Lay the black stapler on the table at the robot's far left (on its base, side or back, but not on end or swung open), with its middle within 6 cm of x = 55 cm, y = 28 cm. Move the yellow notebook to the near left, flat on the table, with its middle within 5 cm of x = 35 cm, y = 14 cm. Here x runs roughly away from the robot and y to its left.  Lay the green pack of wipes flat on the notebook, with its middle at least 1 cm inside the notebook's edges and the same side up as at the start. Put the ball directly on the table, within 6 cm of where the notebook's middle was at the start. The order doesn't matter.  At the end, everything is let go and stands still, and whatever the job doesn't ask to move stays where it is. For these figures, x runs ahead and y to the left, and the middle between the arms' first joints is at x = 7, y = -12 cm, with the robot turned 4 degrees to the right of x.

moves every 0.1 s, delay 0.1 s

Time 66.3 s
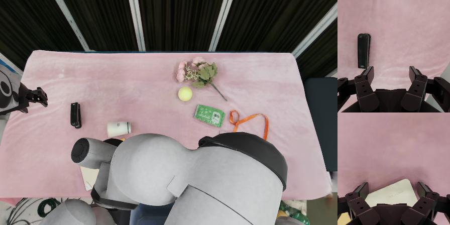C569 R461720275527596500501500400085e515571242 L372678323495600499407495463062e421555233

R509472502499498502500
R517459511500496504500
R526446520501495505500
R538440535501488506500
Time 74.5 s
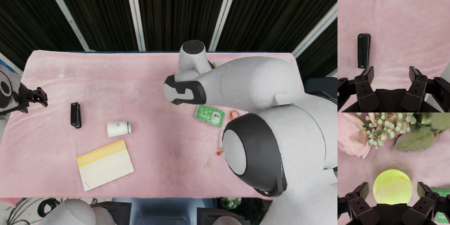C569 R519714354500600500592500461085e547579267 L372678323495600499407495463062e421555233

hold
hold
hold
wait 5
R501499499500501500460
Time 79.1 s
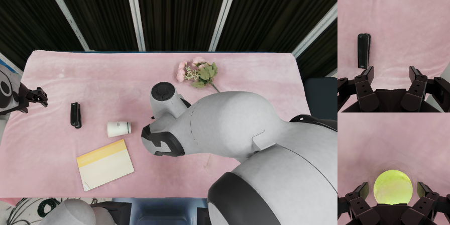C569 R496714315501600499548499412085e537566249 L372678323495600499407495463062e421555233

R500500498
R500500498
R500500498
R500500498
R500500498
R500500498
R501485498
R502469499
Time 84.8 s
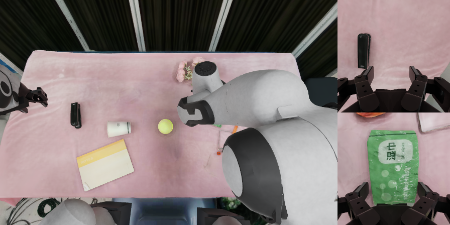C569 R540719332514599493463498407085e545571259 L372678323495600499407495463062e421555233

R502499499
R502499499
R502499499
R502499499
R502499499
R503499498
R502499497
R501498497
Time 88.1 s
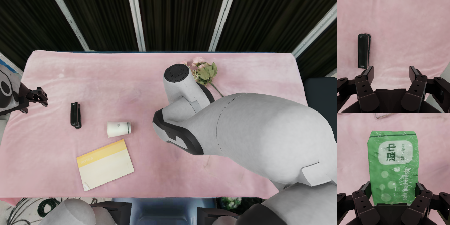C569 R514699316515599495458502409071e541559238 L372678323495600499407495463062e421555233

R427494456498508502490
R428496461498508502490
R429500465498507502490
R428503469497507501490
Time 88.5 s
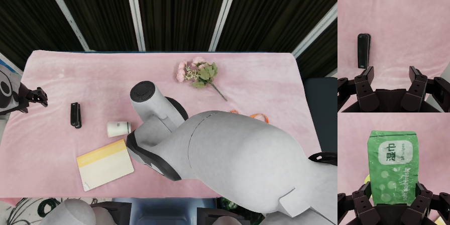C569 R492698302514599496452503412071e537559234 L372678323495600499407495463062e421555233

R424507473497507501490
R420512476496508501490
R418516478496508501490
R417519479495508501490
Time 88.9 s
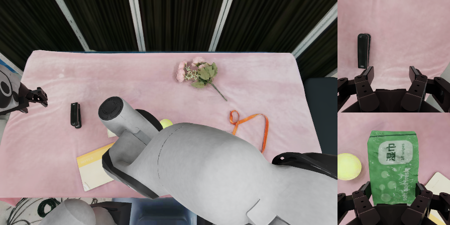C569 R471699292513599497447504415071e530561234 L372678323495600499407495463062e421555233

R418520480495507501490
R418521480495507501490
R430524485495506500490
R441527489496505500490
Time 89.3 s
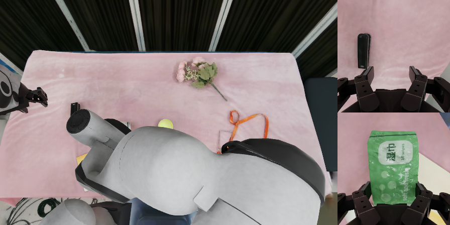C569 R450705285512599495443503418071e520567239 L372678323495600499407495463062e421555233

R458528496496503500490
R471528500497502500490
R481524504497502500490
R485521506
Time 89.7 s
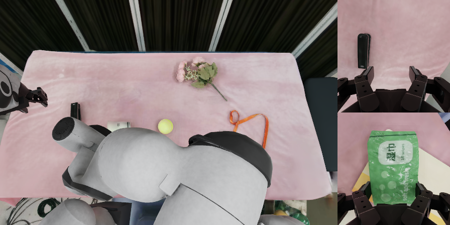C569 R439713281512599493441501419071e512574243 L372678323495600499407495463062e421555233

R487513507
R489507507
R490502507
R490500507
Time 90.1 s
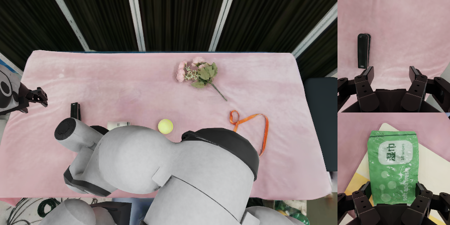C569 R438717281512599491440500420071e509577246 L372678323495600499407495463062e421555233

R491501506
R491501506
R492501506
R492501506
R492501506
R492501506
R492501506
R492502505
R495502504
R497502502
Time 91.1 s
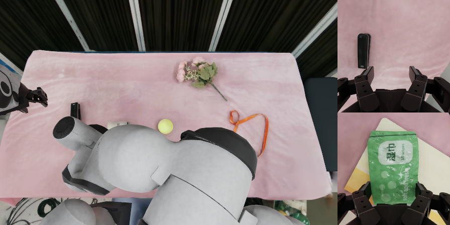C569 R436716283511599492440500420071e509578246 L372678323495600499407495463062e421555233

hold
hold
hold
hold
R501500500500500499514
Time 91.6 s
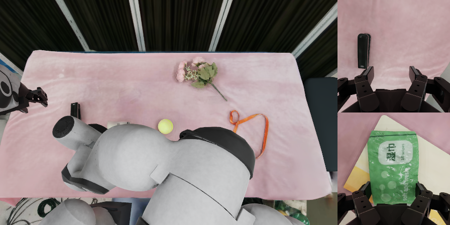C569 R435717283511599491440500420071e509578246 L372678323495600499407495463062e421555233

R501500500500500499514
R501500500500500500514
R501500500500500500508
hold
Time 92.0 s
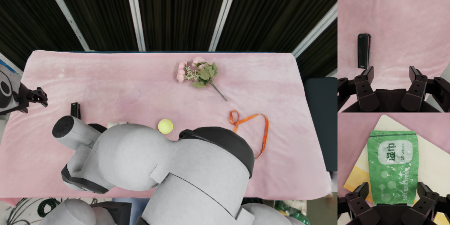C569 R435717283511599491440500420085e509578246 L372678323495600499407495463062e421555233

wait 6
R502485499
R503471500
R509456500
R515444500
R532439500
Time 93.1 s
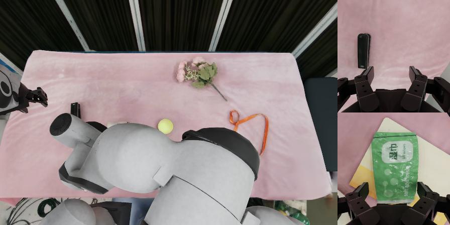C569 R436714284512599492439501420085e510577246 L372678323495600499407495463062e421555233

R549438498
R566443496498497502500
R576447494498496503500
R583451492499493505500
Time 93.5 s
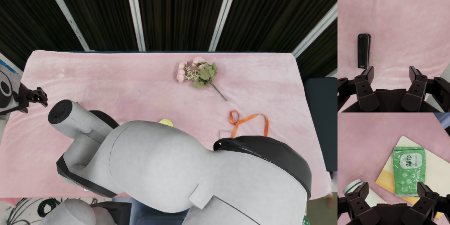C569 R447696289513599494440503420085e521566238 L372678323495600499407495463062e421555233

R587455491500491507500
R589458491501489508500
R589460492502488510500
R589462493503487510500
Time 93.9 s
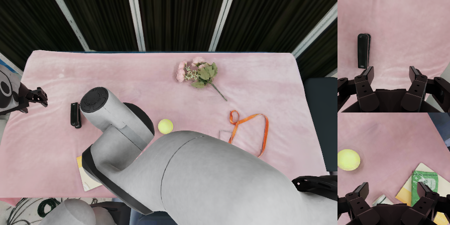C569 R471683291510599495447501415085e537556225 L372678323495600499407495463062e421555233

R587462494504487511500
R560473491503491509500
R532484488502495508500
R509494485501497506500
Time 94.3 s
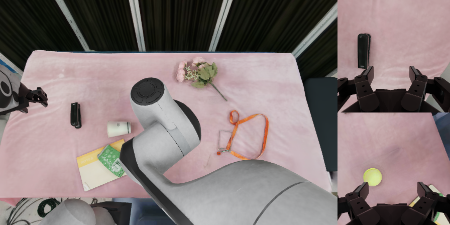C569 R495673293505600499457502410085e550552209 L372678323495600499407495463062e421555233

R498500487500498505500
R495503489499498505500
R494502490499498505500
R494502490499498505500
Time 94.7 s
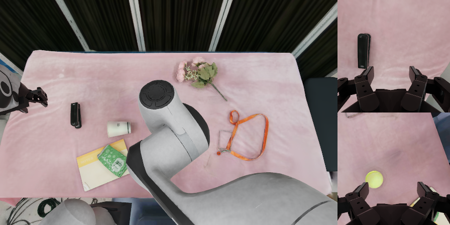C569 R497672292505600500457502410085e553552205 L372678323495600499407495463062e421555233

R494501490499499505500
R494502490499499505500
R494501490499499505500
R495501490499499505500
R495501490499499505500
R495501490499499505500
R495501490499499505500
R495501491499498505500
R496501491499498504500
R498499493
R498498495
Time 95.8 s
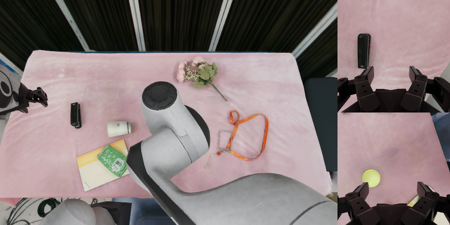C569 R496673291502600499458500409085e553552205 L372678323495600499407495463062e421555233

R498497496
R499497496
R499497496
R499497496
R499497496
R499497496
R499497496
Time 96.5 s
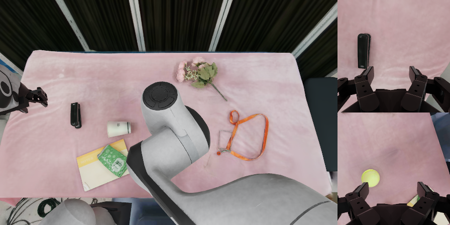C569 R496673291501600499459500409085e553552204 L372678323495600499407495463062e421555233

R500498497
R500499498
hold
hold
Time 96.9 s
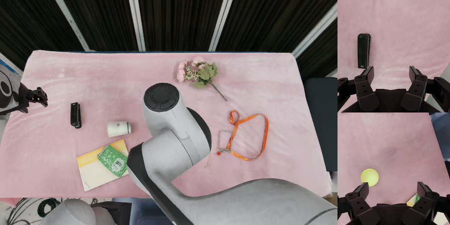C569 R496672290500600499459499409085e553552203 L372678323495600499407495463062e421555233

hold
hold
hold
hold
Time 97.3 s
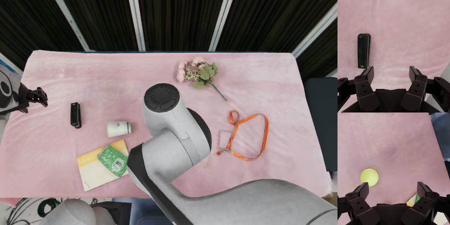C569 R496672290500600499459499409085e554552203 L372678323495600499407495463062e421555233

hold
hold
hold
hold
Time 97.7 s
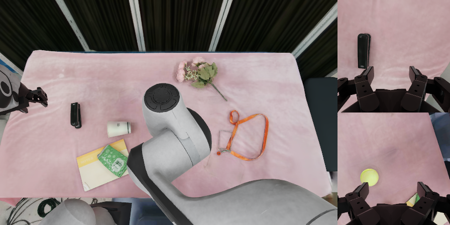C569 R496672290500600499459499409085e554552203 L372678323495600499407495463062e421555233

hold
hold
hold
hold
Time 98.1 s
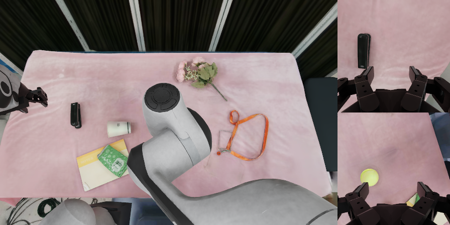C569 R496672290500600499459499409085e554552203 L372678323495600499407495463062e421555233

done
